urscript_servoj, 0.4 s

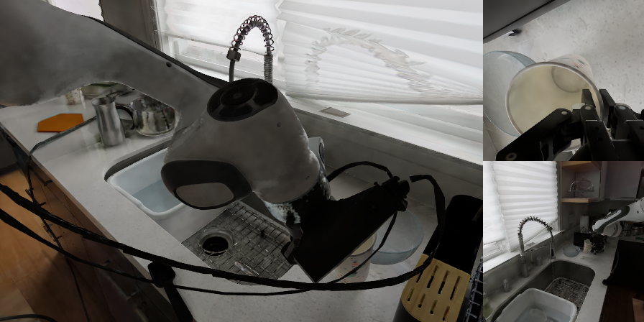R joints -21 5 -20 -123 26 154 -129, 509 -424 139, 44 -19 -88, -81 33 -48, 8. Camera 138 -559 549, 63 57 -52, 66 -75 -2
servoj([-0.3703, 0.0904, -0.3432, -2.1425, 0.4479, 2.6884, -2.2546])
rq_move(229)

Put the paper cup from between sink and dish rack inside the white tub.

servoj([-0.3754, 0.0691, -0.3393, -2.1587, 0.4348, 2.6711, -2.2395])
